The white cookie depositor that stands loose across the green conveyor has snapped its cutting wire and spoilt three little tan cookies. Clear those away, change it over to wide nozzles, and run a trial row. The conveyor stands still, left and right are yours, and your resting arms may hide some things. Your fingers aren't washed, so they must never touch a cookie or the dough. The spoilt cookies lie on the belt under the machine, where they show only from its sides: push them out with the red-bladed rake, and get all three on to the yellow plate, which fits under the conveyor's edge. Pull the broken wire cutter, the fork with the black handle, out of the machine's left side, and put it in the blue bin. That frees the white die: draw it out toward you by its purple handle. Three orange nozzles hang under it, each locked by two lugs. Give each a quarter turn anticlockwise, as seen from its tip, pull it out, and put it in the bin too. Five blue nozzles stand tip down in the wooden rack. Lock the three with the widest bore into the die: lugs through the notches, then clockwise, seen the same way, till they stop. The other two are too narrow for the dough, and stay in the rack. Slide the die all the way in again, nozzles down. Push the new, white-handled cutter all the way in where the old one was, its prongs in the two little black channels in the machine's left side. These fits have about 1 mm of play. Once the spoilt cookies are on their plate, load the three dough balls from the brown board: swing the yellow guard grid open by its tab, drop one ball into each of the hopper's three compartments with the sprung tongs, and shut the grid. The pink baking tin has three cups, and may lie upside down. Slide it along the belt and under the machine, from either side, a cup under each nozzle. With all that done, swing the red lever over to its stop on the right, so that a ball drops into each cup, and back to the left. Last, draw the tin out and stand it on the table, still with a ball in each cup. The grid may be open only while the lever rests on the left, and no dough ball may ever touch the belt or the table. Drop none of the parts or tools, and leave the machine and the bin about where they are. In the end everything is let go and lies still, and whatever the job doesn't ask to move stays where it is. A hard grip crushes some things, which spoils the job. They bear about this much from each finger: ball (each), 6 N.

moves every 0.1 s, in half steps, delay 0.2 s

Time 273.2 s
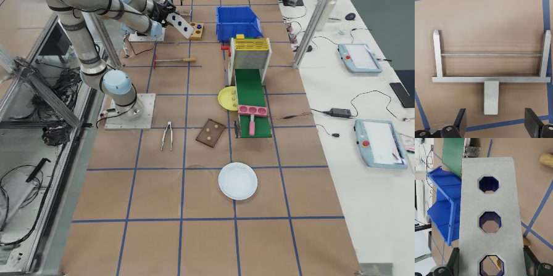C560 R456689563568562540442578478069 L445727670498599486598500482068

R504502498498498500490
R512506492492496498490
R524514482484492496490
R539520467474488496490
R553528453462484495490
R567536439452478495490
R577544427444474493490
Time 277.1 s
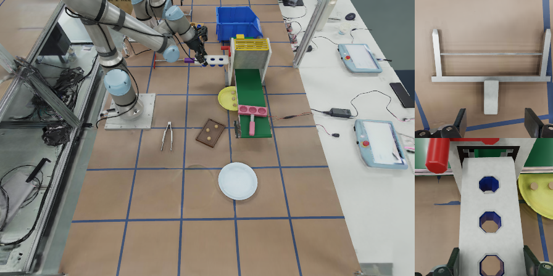C560 R500712500549587500500500400069 L445727669498599486598500482068

hold
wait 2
R502500502 L500500500500500500473
R504500502 L500500500500500500473
R504498502 L500500500500500500473
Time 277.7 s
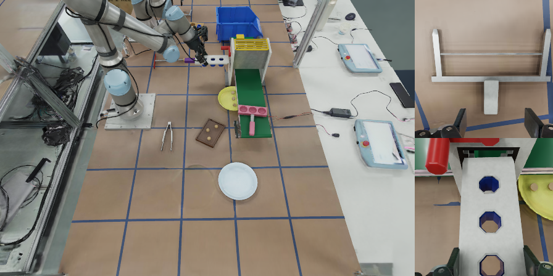C560 R501712500549587500500500400069 L445727669498599486598500482068

R506498502
R508498502 L500500500500500500482
R508500500
R508500500
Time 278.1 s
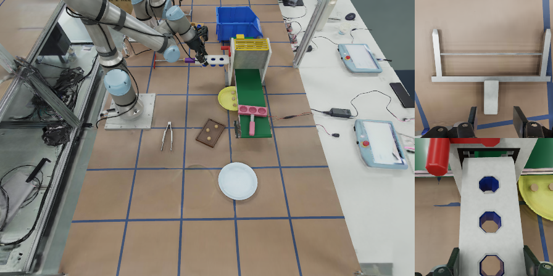C560 R501712500549587500500500400069 L445727669498599486598500482043

R508500500
R508500500
R508498500
R508498500
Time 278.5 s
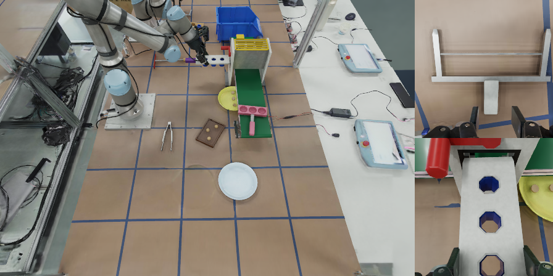C560 R502712500549587500500500400069 L445727669498599486598500482041

R508498500
R508498498
R508498498
R510500498
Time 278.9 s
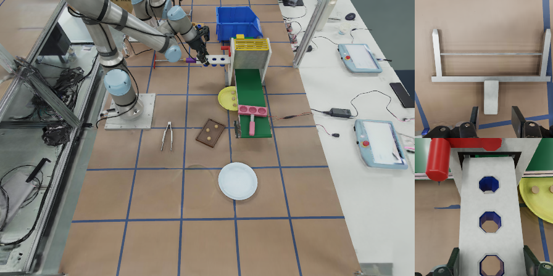C560 R503712500549587500500500400069 L445727669498599486598500482041

R508500500
R506500500
R504498500
hold
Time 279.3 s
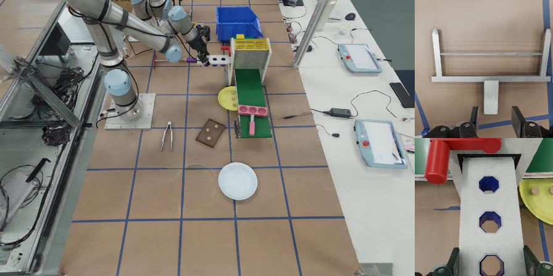C560 R503712500549587500500500400069 L445727669498599486598500482041

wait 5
R510500500
R522500500
R532500499
R538500499
R534500499
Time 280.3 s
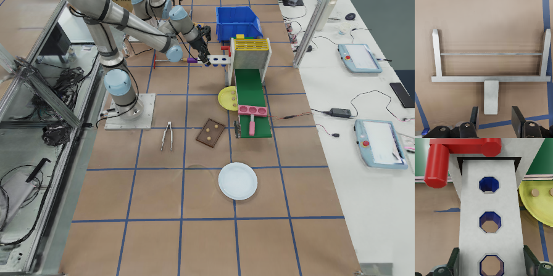C560 R505712500549587500500500400069 L445727669498599486598500482041

R532500499
R530502499500502500490
R528500500
R528502500
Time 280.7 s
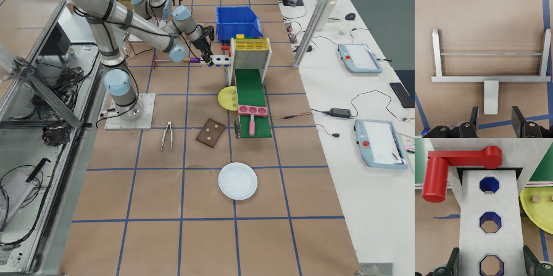C560 R509712500549587500500500400069 L445727669498599486598500482041

R526502500
R524502500
R522502500
R520502500
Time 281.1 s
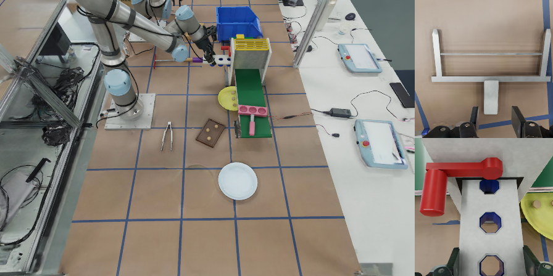C560 R512712500549587500499500400069 L445727669498599486598500482041

R520502500
R518502500
R516502500
R514502500
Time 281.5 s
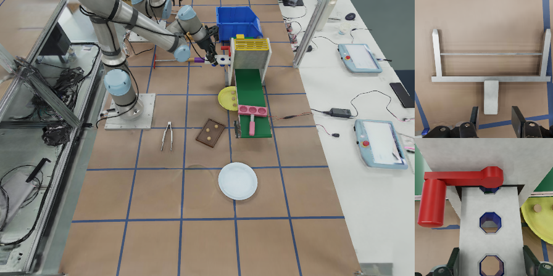C560 R515712500549587500499500400069 L445727669498599486598500482041

R514502500
R512502500
R510502500
R510502500
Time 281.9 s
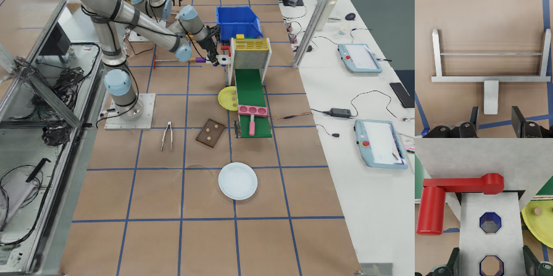C560 R516712500549587500499500400069 L445727669498599486598500482041

R508502500
R508502500
R508502498
R508502498
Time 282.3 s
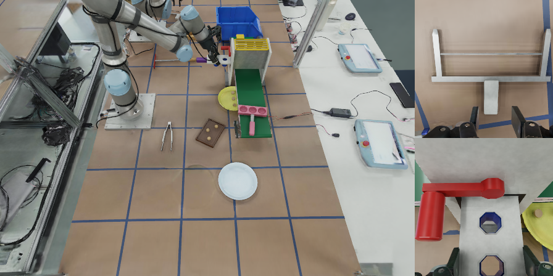C560 R518712500549587500499500400069 L445727669498599486598500482041

R508502498
R508502500
R508502500
R510502500
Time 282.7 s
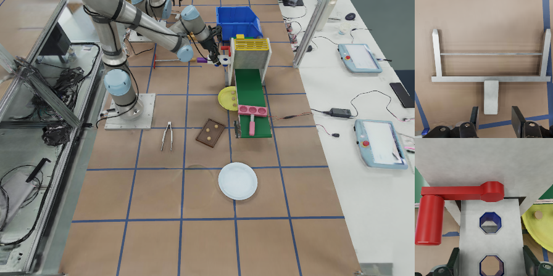C560 R519712500549587500499500400069 L445727669498599486598500482041

R508500500
R506500500
R504500500
hold
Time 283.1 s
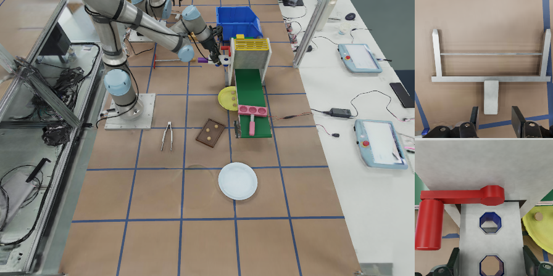C560 R520712500549587500499500400069 L445727669498599486598500482041

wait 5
R500500500500500498517
R500500500500500498517
R500500500500500498517
R498500500500500500517
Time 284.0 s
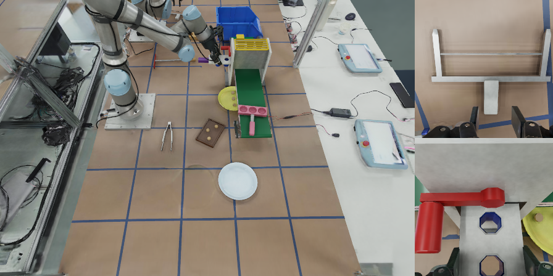C560 R520712500549587500499500400069 L445727669498599486598500482041

R498502500500500500516
R496504500
R496504500
hold
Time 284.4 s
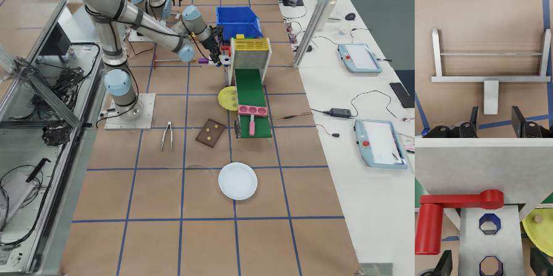C560 R520711500550587499499500400085 L445727669498599486598500482041

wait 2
R498500502500500498500
R488500502500498492500
R474498504500498484500
R456496503498498474500
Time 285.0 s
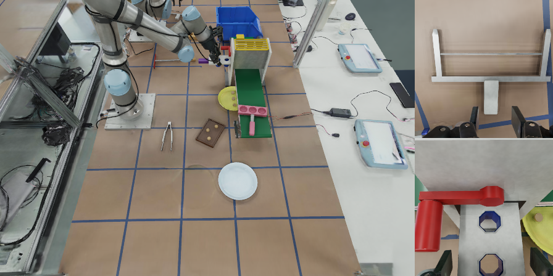C560 R520712500549587500499500400085 L445727669498599486598500482041

R438492501497496466500
R426486497497498462500
R420482495499498460500
R422480491499498464500
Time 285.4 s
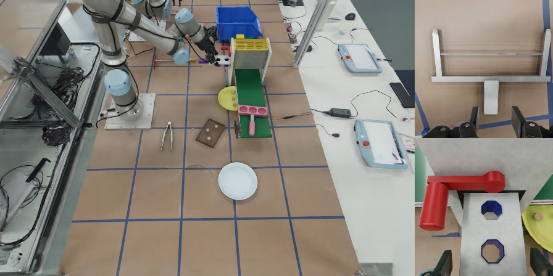C560 R515712500557582500500500400085 L445727669498599486598500482041

R436482491500500472500
R456486493500500480500
R474490494500500488500
R488494496500500494500
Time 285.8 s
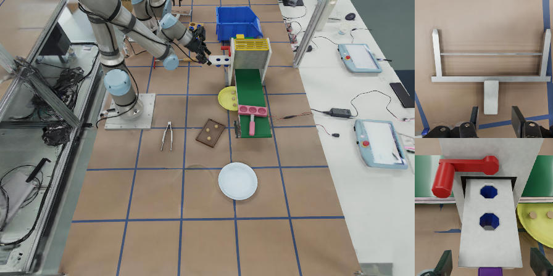C560 R506710500569573500501499400085 L445727669498599486598500482041

R496496498
hold
hold
R500500500500500498500
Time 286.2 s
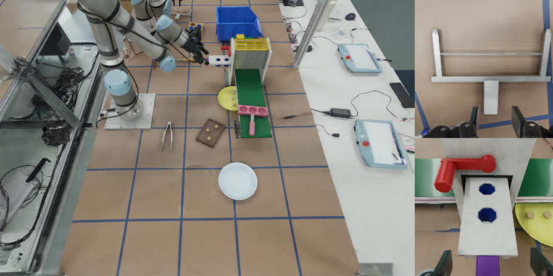C560 R504709499571570500501499400085 L445727669498599486598500482041

R498504502500500494500
R492510504500500488500
R486518506500500480500
R478520506500502474500
R468520507499502470500
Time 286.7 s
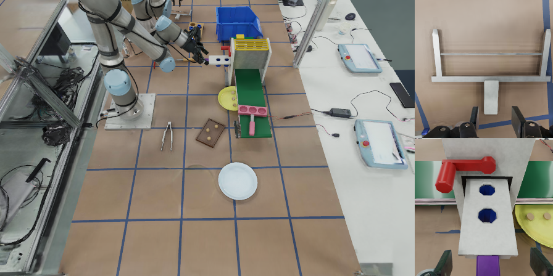C560 R503709499573568500501499400085 L445727669498599486598500482041

R460518503501502468500
R456512499501502470500
R456508497502502474500
R464506497502502480500
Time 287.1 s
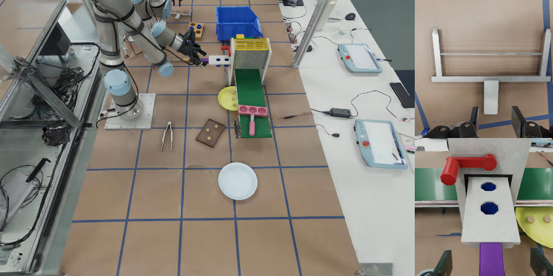C560 R501711500580560499500499400085 L445727669498599486598500482041

R476504496502502488500
R486504498502502492500
R492502498
R496502500
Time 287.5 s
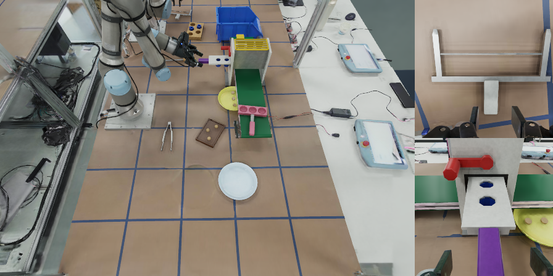C560 R496712500586551499499500400085 L445727669498599486598500482041

hold
hold
R500502500500500502460
R500502500500500502460
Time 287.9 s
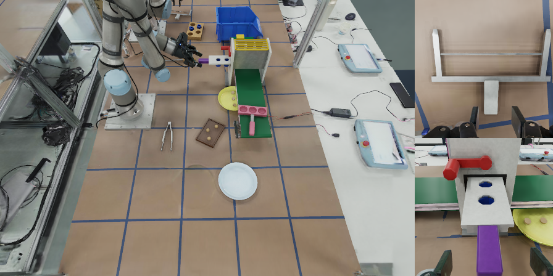C560 R495712500587550499499500400085 L445727669498599486598500482041

R502500500500498502460
hold
R502498500500500500460
R500498500500500500460
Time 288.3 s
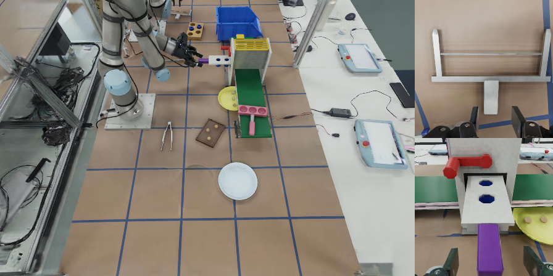C560 R495713500586550499499500400066 L445727669498599486598500482041

R500500500500500500460
R500500500500500500460
R500500500500500500464
R500500500500500500473
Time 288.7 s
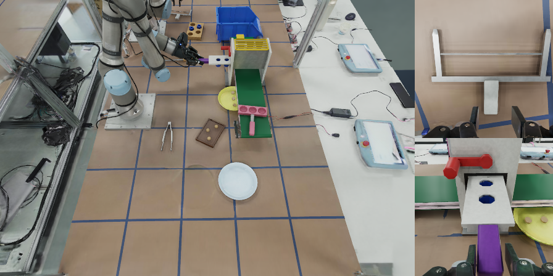C560 R495712500586550499499500400032 L445727669498599486598500482041

R500500500500500500473
R500500500500500500473
R500498500
R500496500
R500494500
R500492500
R512494500
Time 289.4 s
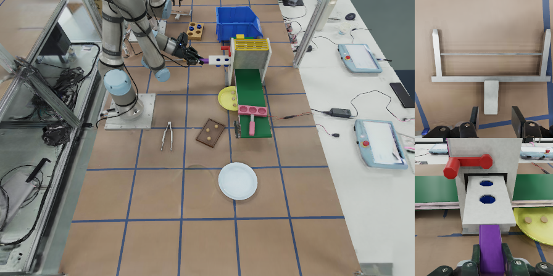C560 R495712500586551499499500400027 L445727669498599486598500482041

R524496500
R534496499
R542498499
R546498499
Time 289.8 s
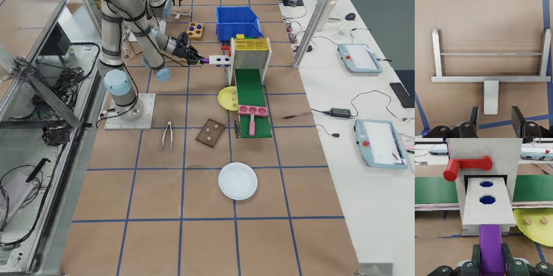C560 R496712500586551499499500400027 L445727669498599486598500482041

R546500499
R548502499
R548502499
R548502499
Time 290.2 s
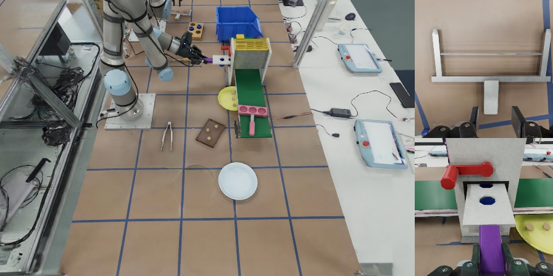C560 R501711500586550499499500400027 L445727669498599486598500482041

R548502499
R548502499
R548502499
R548502499
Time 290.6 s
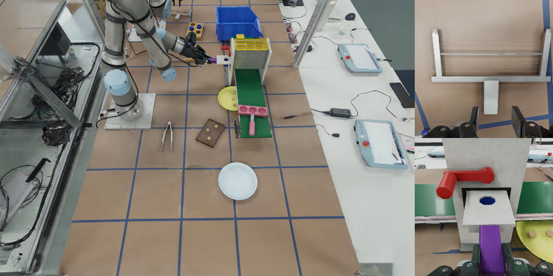C560 R507711500586550499499500400027 L445727669498599486598500482041

R546502499
R536502499
R534502499
R532502499
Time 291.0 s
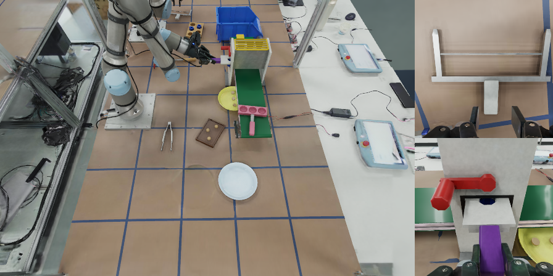C560 R513711500586550499499500400027 L445727669498599486598500482041

R530500499
R530500499
R528500500
R528502500
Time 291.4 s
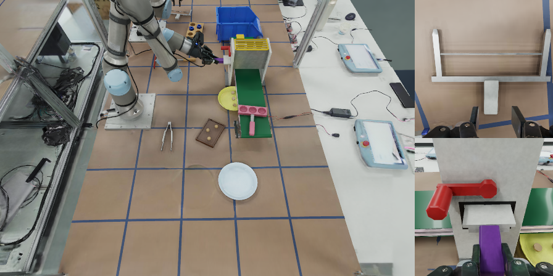C560 R516711500586550499499500400027 L445727669498599486598500482041

R524502500
R522502500
R520502500
R520502500
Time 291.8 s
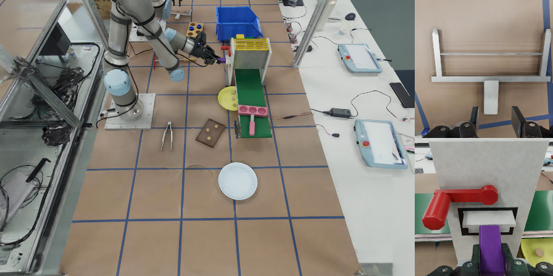C560 R519711499586550499499500400027 L445727669498599486598500482041

R518502500
R516502500
R514502500
R512502500
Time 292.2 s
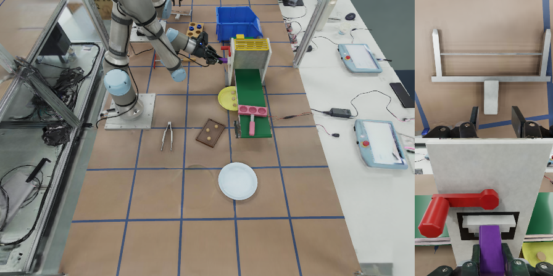C560 R522711499586550499499500400027 L445727669498599486598500482041

R512502500
R510502500
R510502500
R510502500
